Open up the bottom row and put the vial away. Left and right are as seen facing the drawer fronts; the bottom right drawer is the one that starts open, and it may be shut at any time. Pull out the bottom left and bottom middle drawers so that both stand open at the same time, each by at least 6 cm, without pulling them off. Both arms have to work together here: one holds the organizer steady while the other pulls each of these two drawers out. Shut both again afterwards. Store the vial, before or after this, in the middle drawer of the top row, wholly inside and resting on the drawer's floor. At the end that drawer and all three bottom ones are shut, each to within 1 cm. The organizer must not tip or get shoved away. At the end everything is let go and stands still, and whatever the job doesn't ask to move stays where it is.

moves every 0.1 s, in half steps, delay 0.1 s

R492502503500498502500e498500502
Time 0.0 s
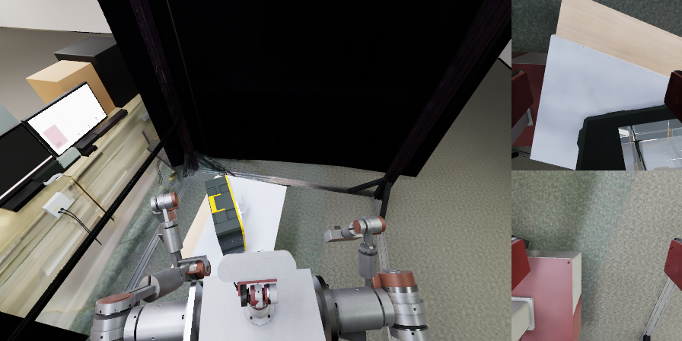C548 R597786383495596526600503508084e619773313 L385783389501600499490501599084e415757334

R473504520503494508500e494500504 L496504494
R442508536505488516500e483502509 L496504494
R409512546504484526500e475502512 L498504498
R376512556504482534500e467502518 L496504498
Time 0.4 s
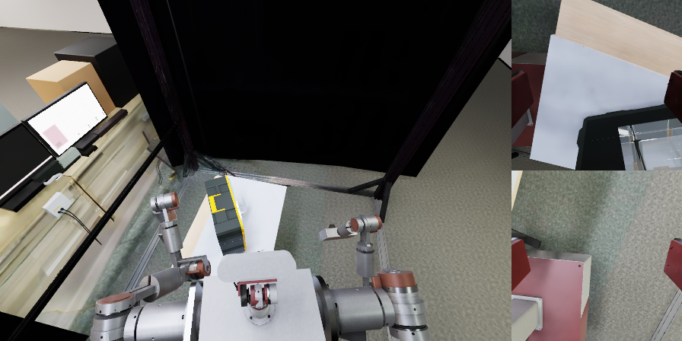C548 R585788389481595526597515517084e615774314 L385783389501600499490501599084e415757335

R348506560505480542500e461500520 L496502496
R330496559505482550500e457500519
R314484556502484556500e453500521
R310472554500490560500e450498523
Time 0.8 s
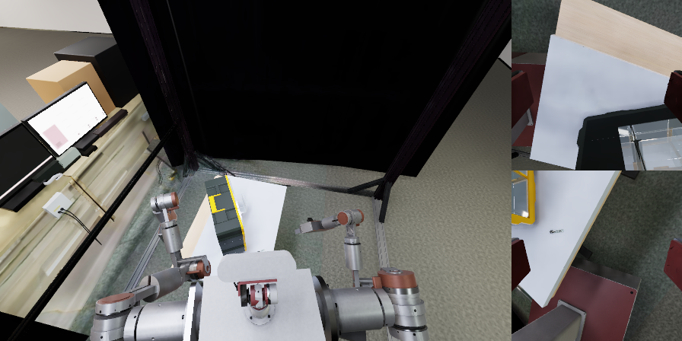C548 R548788401444580522582548531084e606774318 L385783389501600499490501599084e415757335

R314458552498496564500e447496521
R318450552492502566500e444494522
R334446553486508561500e444492524
R356448559482514557500e444490522
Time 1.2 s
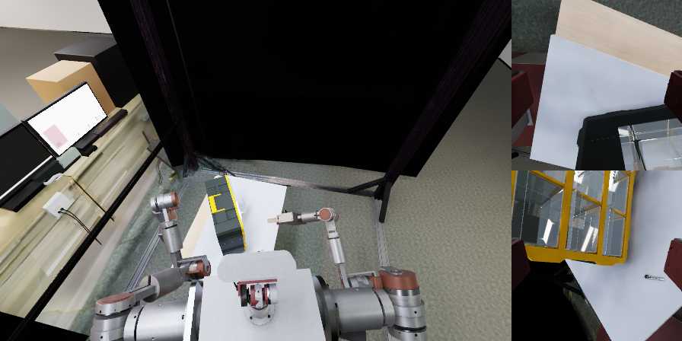C548 R509779411414547519550582526084e595772323 L385783389501600499490501599084e415757335

R380460564479520553500e449490519
R400472564477522545500e451488517
R422486563476522537500e455488515
R440498560476524531500e461488514
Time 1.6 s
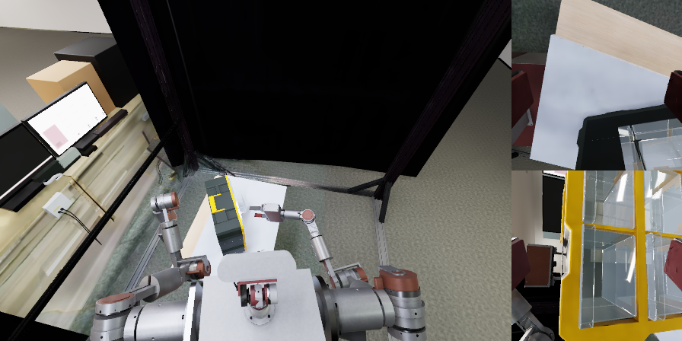C548 R485773424406519527521598504084e584770327 L385783389501600499490501599084e415757335

R452508555476522525500e467490510
R469516544479518517500e473490510
R480514535485514511500e480492507
R491510521492510505500e490496503
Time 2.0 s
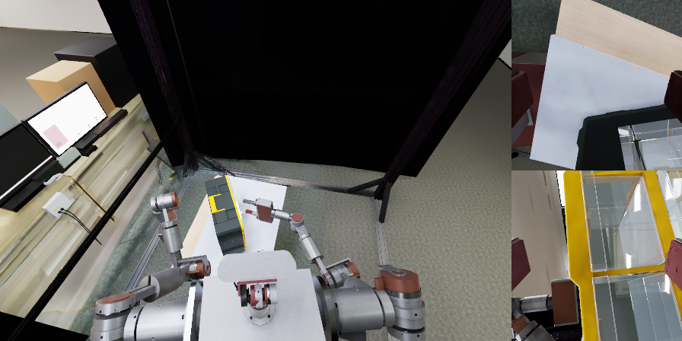C548 R477776433408511537506599487084e578768329 L385783389501600499490501599084e415757335

R499504512498504502500e498498502
R506500506
R506498506
R504500504
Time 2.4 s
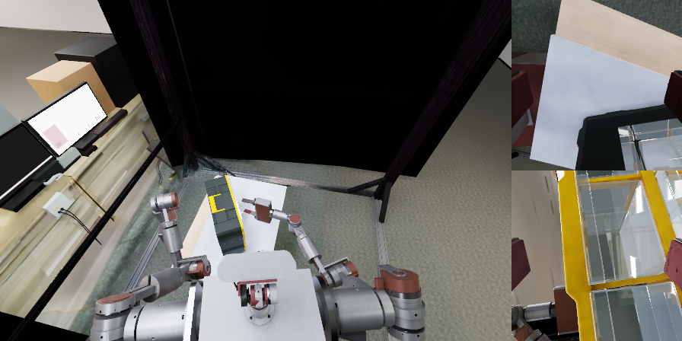C548 R476776434408511538505599486084e577767330 L385783389501600499490501599084e415757335

R506500504
R506500506
R504502504
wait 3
R493500508500498500495
R485502513498496502495
R483502515498494502489
R483498515500492500489
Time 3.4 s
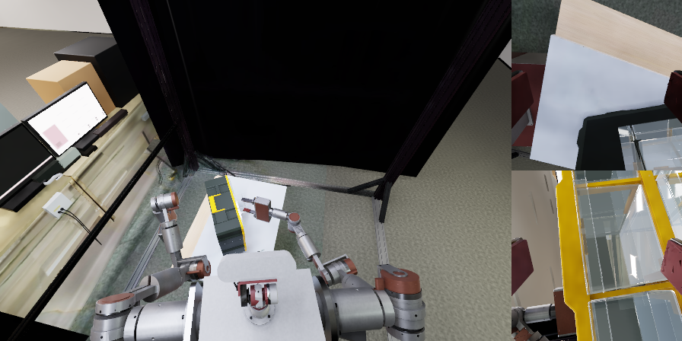C548 R474777436407510536505599485075e575765333 L385783389501600499490502599084e415757335

R483498517500492500489
R483498517500494502489
R484496507500496502489
R486498497500498500489
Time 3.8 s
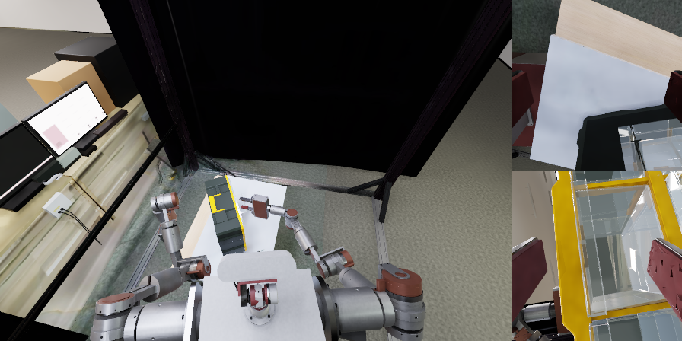C548 R471777439406510532506599485058e572761339 L385783389501600499490502599084e415757335

R486500495500500500489
R486500495500500500489
R486500495500500500489
R486500497500500500492
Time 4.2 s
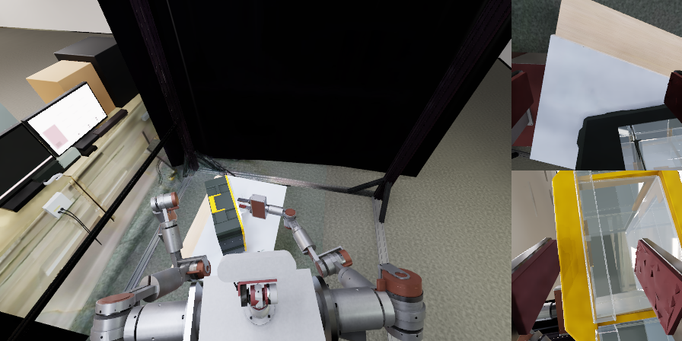C548 R468776438406509532505599485042e571760339 L385783389501600499490502599084e415757335

R492502497
Re508502503
R500500500500500500495e510502503
R502500502500500500495
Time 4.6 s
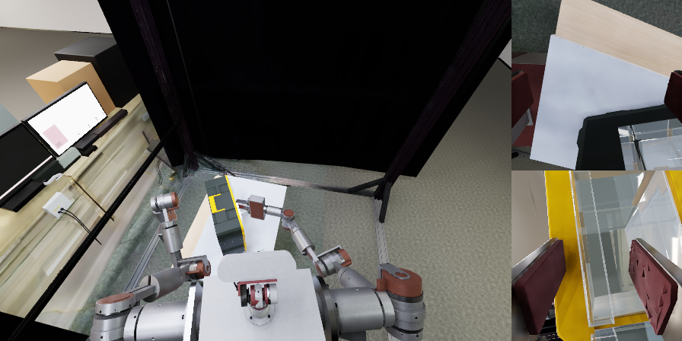C548 R467777437406510531505599485036e571760339 L385783389501600499490502599084e415757335

R502500500500500500489
R502500500500500500489
R500500500500500500489
R500500500500500500489
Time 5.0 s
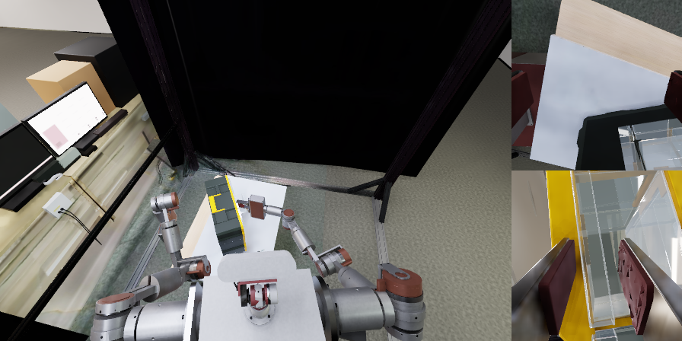C548 R467776438406510531505599486021e571760339 L385783389501600499490502599084e415757335

R500500500500500500489
R500500500500500500491
R500500500500500500492
R500500500500500500495
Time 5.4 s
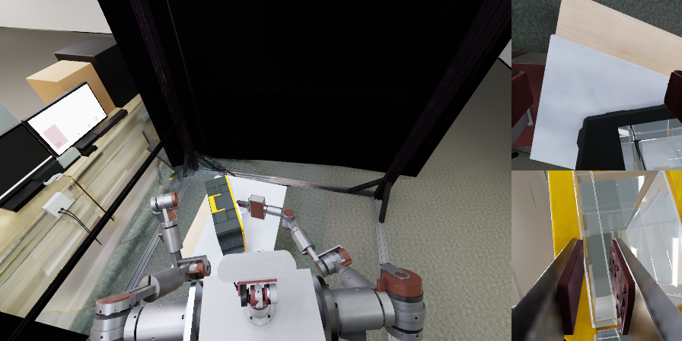C548 R467776438406509531505599486015e571760339 L385783389501600499490502599084e415757335

R500500500500500500495
R502500500500500500505
R506500502
R508500503
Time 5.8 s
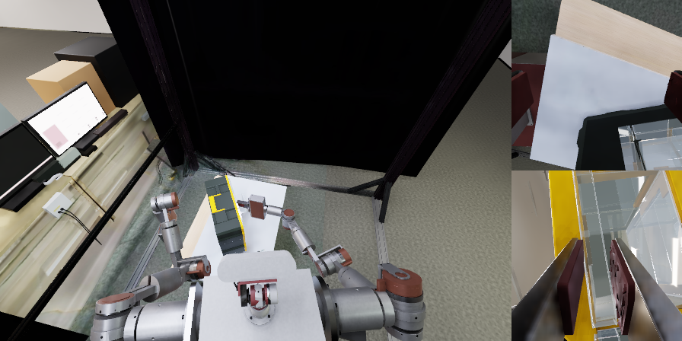C548 R467776438406509531505599486015e571760339 L385783389501600499490502599084e415757335

R506500502
R506500502
R508500503
R510500503
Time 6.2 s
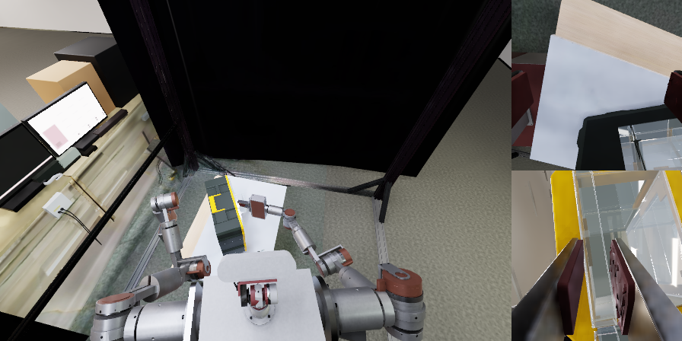C548 R469776438406509531505599486015e572760340 L385783389501600499490502599084e415757335

R512500503
R518500505
R524500508
R524500508
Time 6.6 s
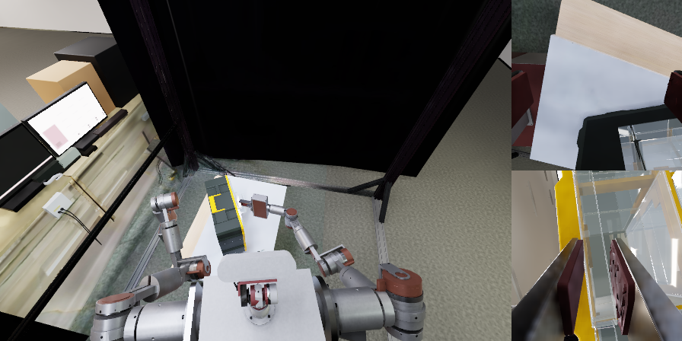C548 R472776440406510531505599486015e574761340 L385783389501600499490502599084e415757335

R524500508
R524500508
R524500508
R514500505e518502505
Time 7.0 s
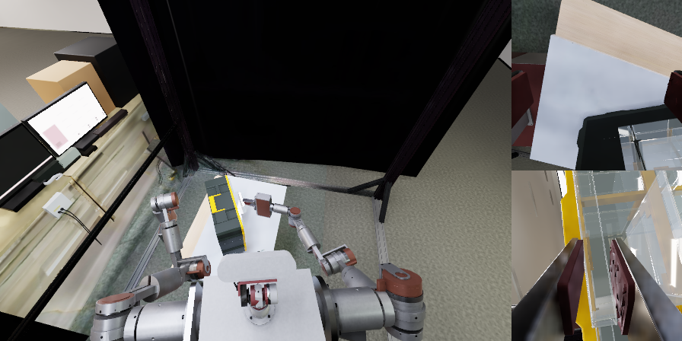C548 R477776441406509531505599486015e577761341 L385783389501600499490502599084e415757335

R514500505
R518502505
R516500505
R514500505
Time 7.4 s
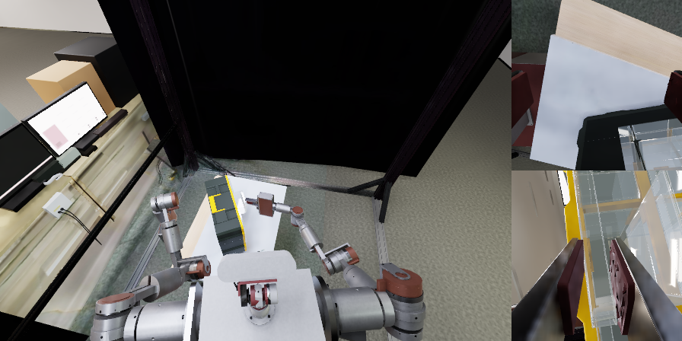C548 R480776442406509531505599486015e580761342 L385783389501600499490502599084e415757335

R514500505
R512500503
R510502503
R510500503
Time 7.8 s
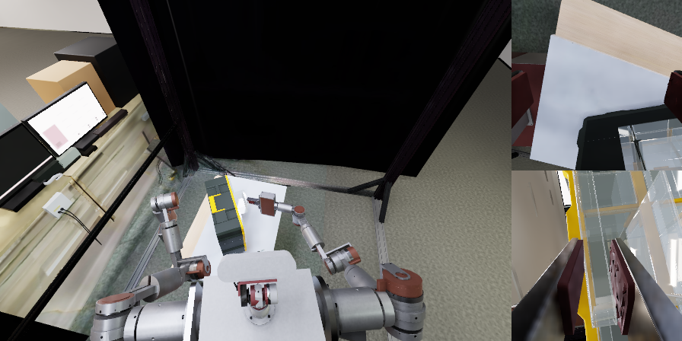C548 R482776443406509531505599486015e581761342 L385783389501600499490502599084e415757335

R510500503
R510500503
R508500503
R508500503
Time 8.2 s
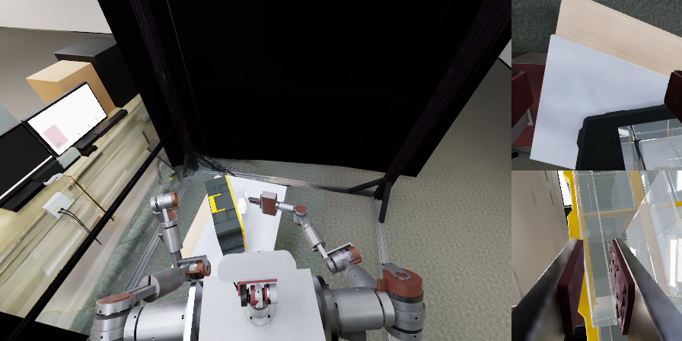C548 R484776443406509531505599486015e582761343 L385783389501600499490502599084e415757335

R506500502
R504500502
R504500500
R504502500
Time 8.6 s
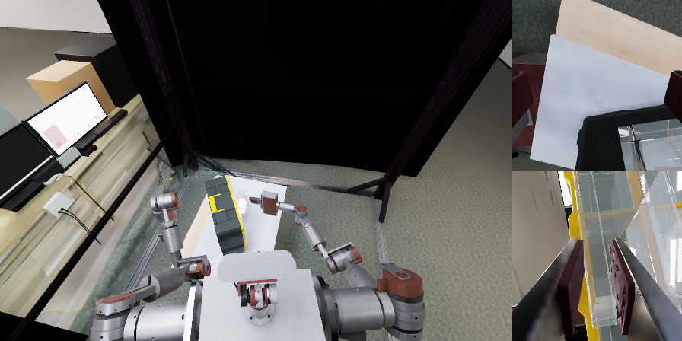C548 R485776444406509531505599486015e583761343 L385783389501600499490502599084e415757335

R504500502
R506500502
R506500500
R506500500
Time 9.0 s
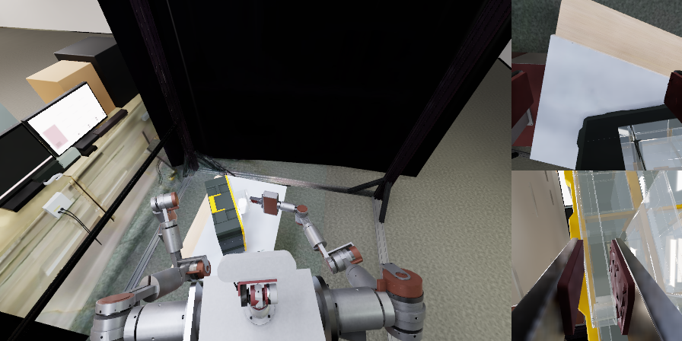C548 R486776444406509531505599486015e583761343 L385783389501600499490502599084e415757335

R504500502
R504500502
R504500502
R506502502
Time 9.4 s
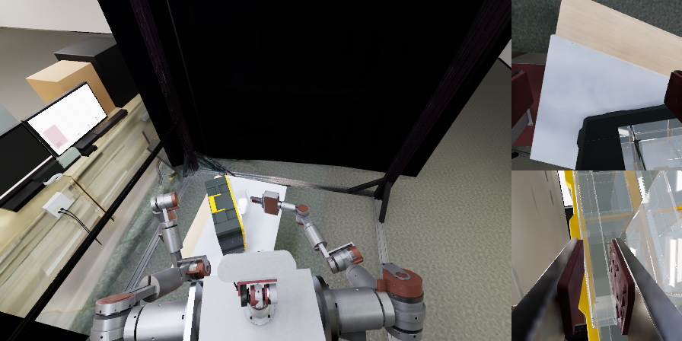C548 R487776444405509531505599486015e584761343 L385783389501600499490502599084e415757335

R504502500
hold
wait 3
L504498504502504502500e500500500
L511490515504514504500e502500500
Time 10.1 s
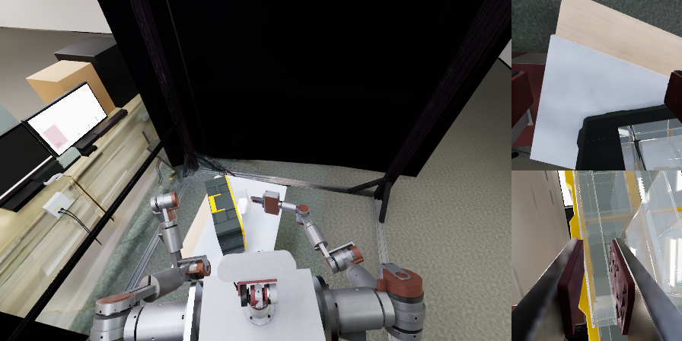C548 R487776444405509531505599486015e584761343 L386783389500600499491501600084e415757335

L522478527507528508500e504498502
L533466540513542515500e508498503
L549458551517554519500e512498503
L565450554519562521500e512498503
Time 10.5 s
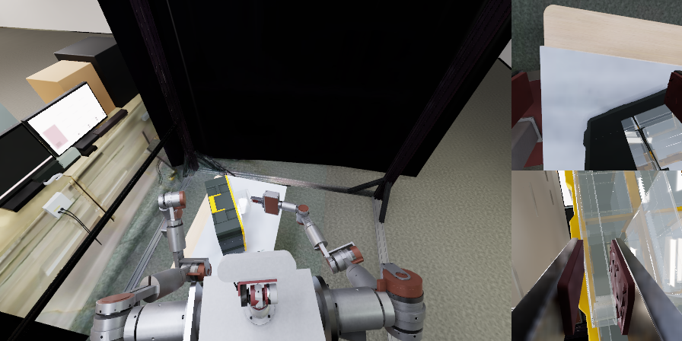C548 R487776444405509531505599486015e584761343 L393776397491599508521494598084e416757335

L579442553519568523500e514498505
L597436552520574527500e518496505
L613434547522578529500e520496503
L624432538522580529500e522496501
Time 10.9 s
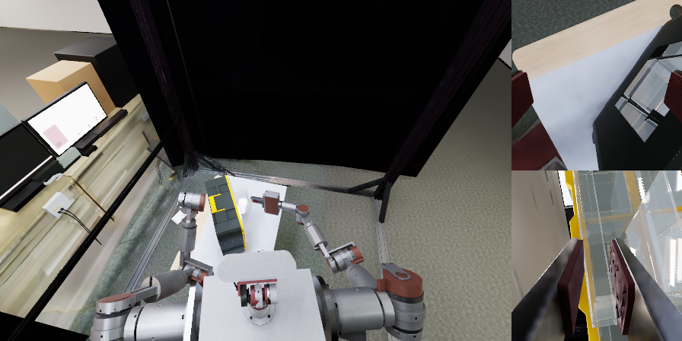C548 R487776444405509531505599486015e584761343 L413762408482593532571490569084e420756336

L631432524522578529500e524496502
L634436511522574529500e524496500
L630440498520570529500e524496500
L621446488520562527500e522496499
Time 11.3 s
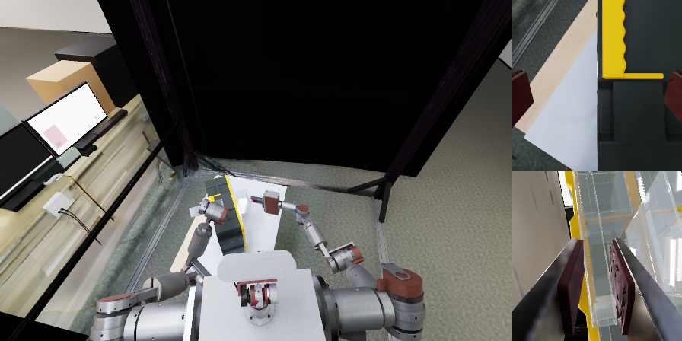C548 R487776444405509531505599486015e584761343 L441749411487582555598503519084e425755336

L607454483519554523500e520498497
L587464480515544519500e516498497
L565474482511532513500e512498499
L539486488506518506500e508498499
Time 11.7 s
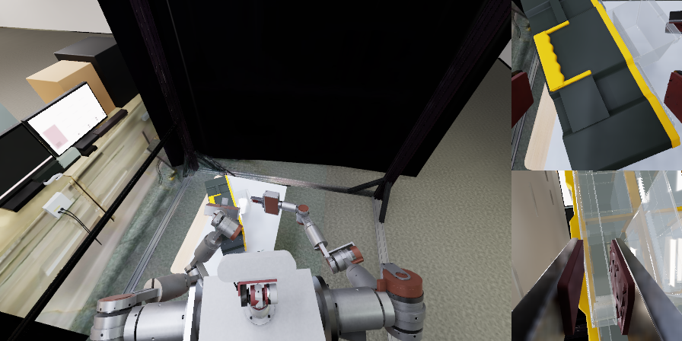C548 R487776444405509531505599486015e584761343 L460741407496574567598517486084e428755336

L514494495502506502500e504500500
hold
hold
hold
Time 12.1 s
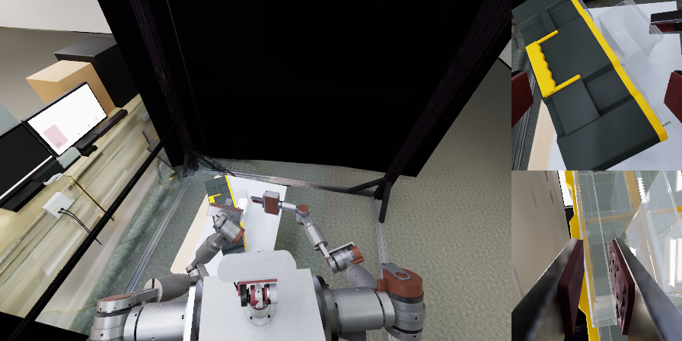C548 R487776444405509531505599486015e584761343 L462740407497573568597518484084e429755336

hold
L508506503500504502500e500500500
L529522510497512508500e498500502
L557544518493524516500e500498504
L581568521489534521500e500496504
L595596518484540525500e500496504
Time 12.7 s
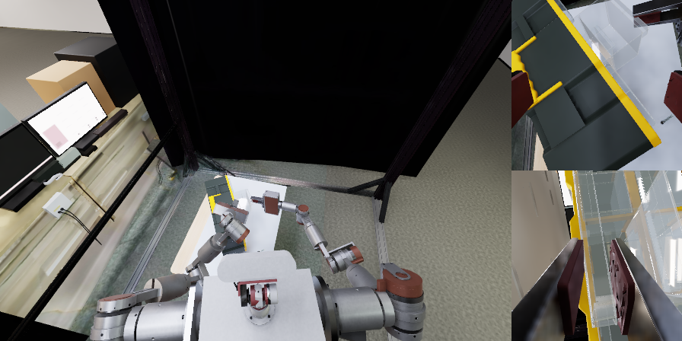C548 R487776444405509531505599486015e584761343 L473749410501577564591527467084e429754336

L602622511480546525500e498498506
L600648500476548523500e496498506
L589666486473548520500e496496506
L572678473469544518500e498496506
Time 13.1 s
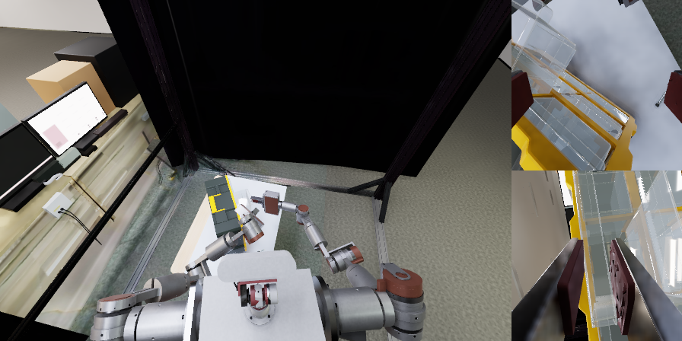C548 R487776444405509531505599486015e584761343 L494780410507587549567532433084e428754337

L551680461467538514500e500496506
L531668454467530510500e498496506
L513652453470524506500e500496506
L501634454472518504500e498496506
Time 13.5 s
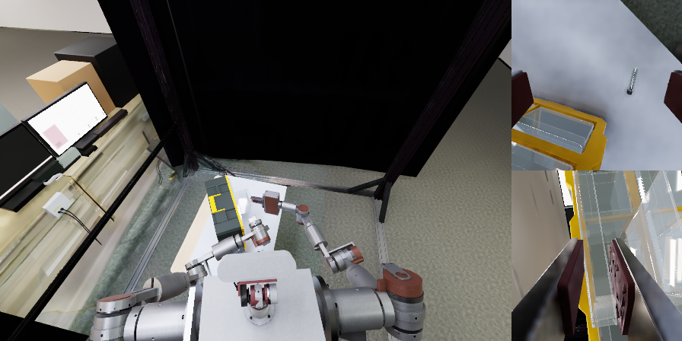C548 R487776444405509531505599486015e584761343 L502816401509597524545518413084e428753338

L492606461478510503500e500496504
L490576471484506501500e498498504
L493544484492504499500e498498502
L496516494e500500500
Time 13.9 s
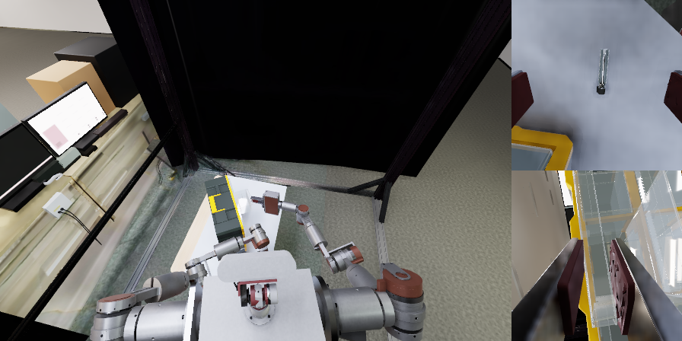C548 R487776444405509531505599486015e584761343 L501834394509599512540507409084e427752339

hold
hold
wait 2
L502510500498504500495
L502520500498506500495
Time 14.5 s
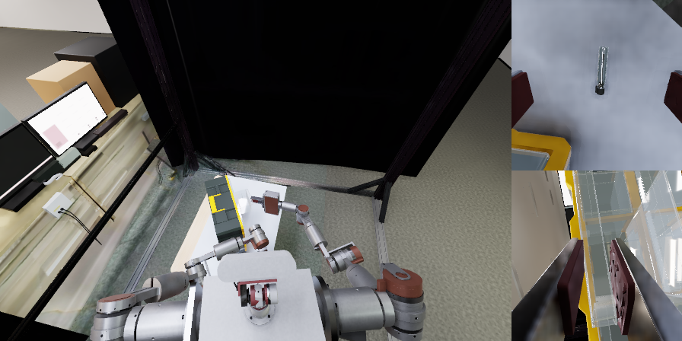C548 R487776444405509531505599486015e584761343 L500835394509599511538507408082e428753338

L502522500498506500493e521508483
L502518500498506500493e523510479
L502516498498504500493
L502512498500502500493
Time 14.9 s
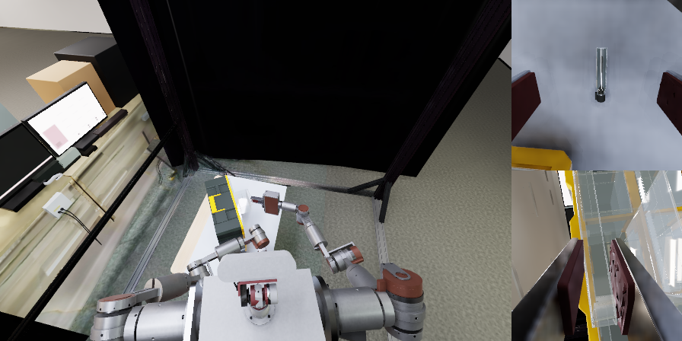C548 R487776444405509531505599486015e584761343 L501839395509599509534506406072e430753336

L502510500500500500493
L502512500500500500493
L502512500500500500493
L502508500500500500493e513504489
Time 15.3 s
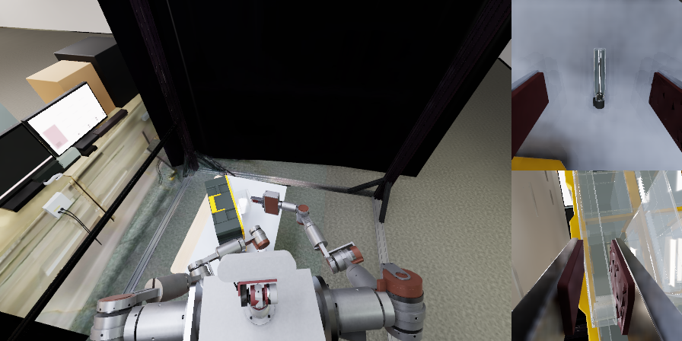C548 R487776444405509531505599486015e584761343 L501841394509599509534506406062e432753336

L502506500500500500493e513504489
L502508498500500500493
L500508500500500500493
L502508500500500500493
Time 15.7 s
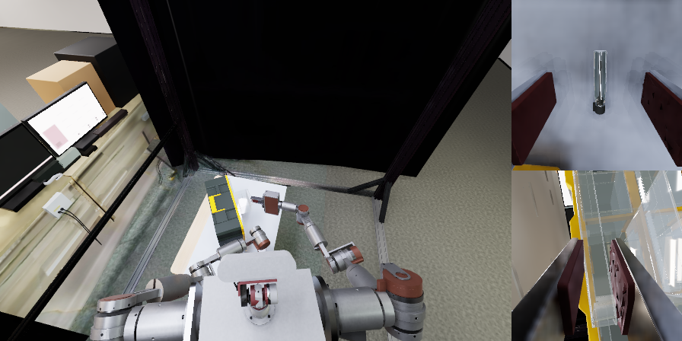C548 R487776444405509531505599486015e584761343 L501843395509599509534506406052e433753335

L502508500500500500493
L502504500500500500493
L500504500500500500493
L500504500500500500493
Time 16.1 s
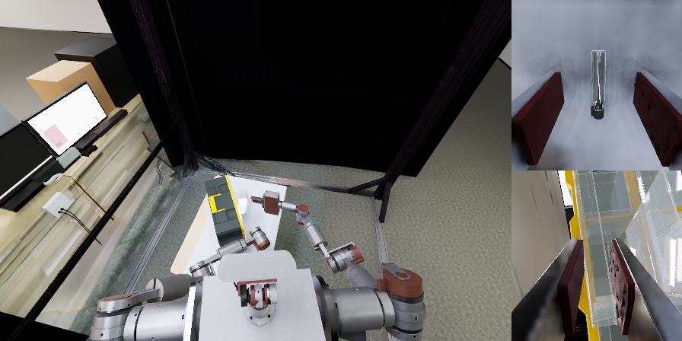C548 R487776444405509531505599486015e584761343 L501845394509599509534506406041e433753335

L502504500500500500493
L502504500500500500493
L500504502500500500494
L500504502
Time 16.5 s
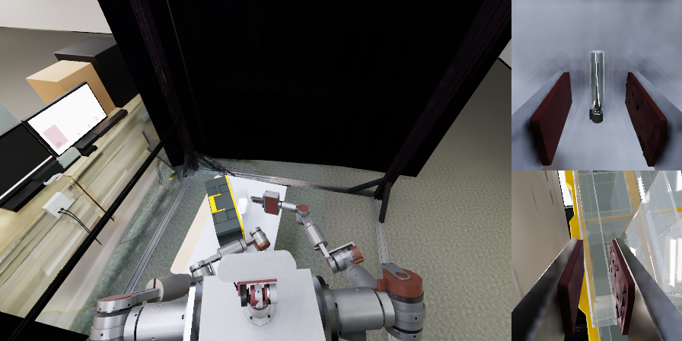C548 R487776444405509531505599486015e584761343 L501846394509599509534506406032e434753335

L502504500
L502504500
L500504500
L502504500
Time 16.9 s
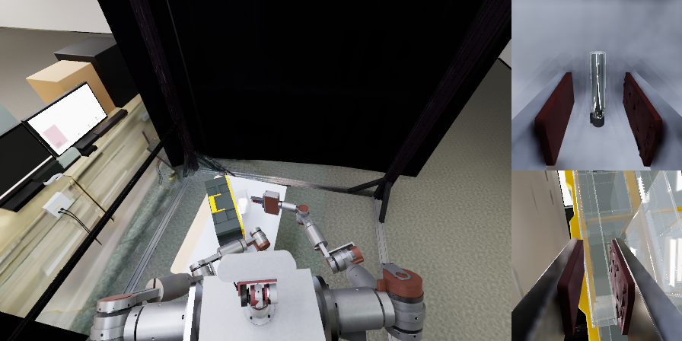C548 R487776444405509531505599486015e584761343 L501846395509599509533506406031e434752336

L502504502
L502504502
hold
hold
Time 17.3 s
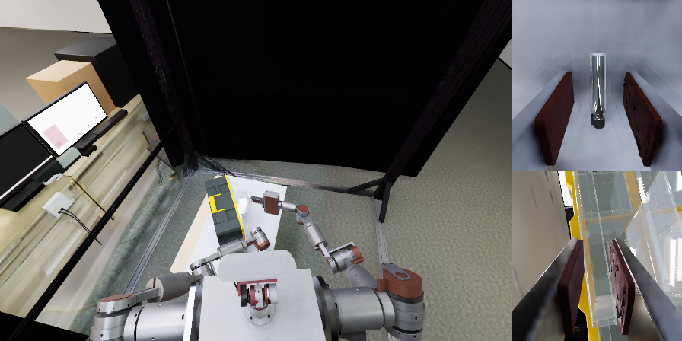C548 R487776444405509531505599486015e584761343 L501847395509599509533506406031e434751337

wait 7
L502504502
L502504502
L504506502
L504508502
L504508502500498498495
L502508502500498498495
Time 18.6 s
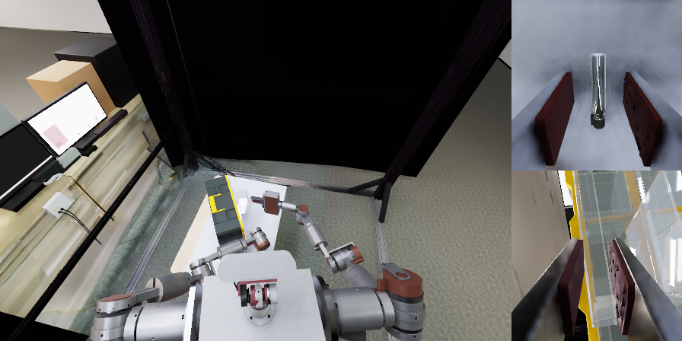C548 R487776444405509531505599486015e584761343 L501847394509599509533505406029e433751337

L502508504500498500493
L500500500500500500493
L500500500500500500493
L496516498498498502493
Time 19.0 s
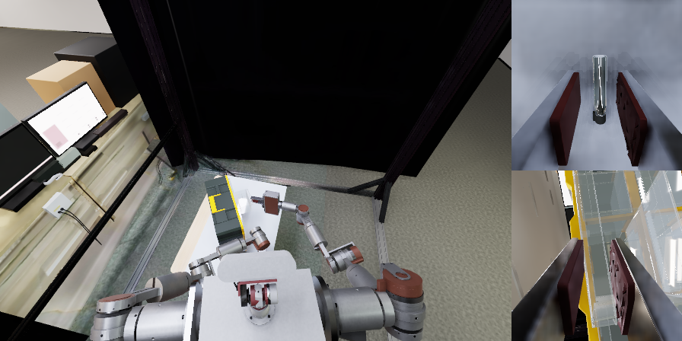C548 R487776444405509531505599486015e584761343 L501847395509599509533506406020e432751338

L502500500500500500493
L500504496500500500493
L500498496500500500494
L501510492498500500495
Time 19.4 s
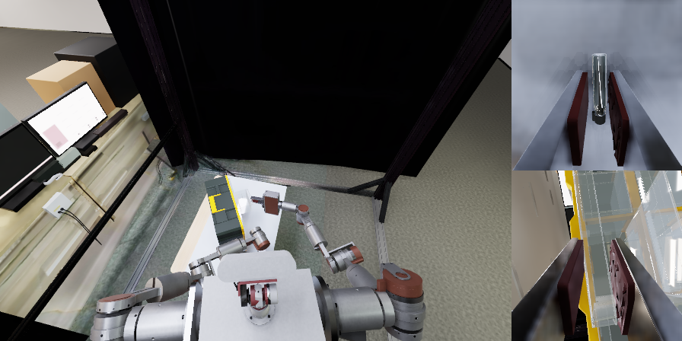C548 R487776444405509531505599486015e584761343 L501846395509599509533506406009e432751338

L500502498500498500495
L500500500500498500495
L500500498500500500495
L500500500500500500495
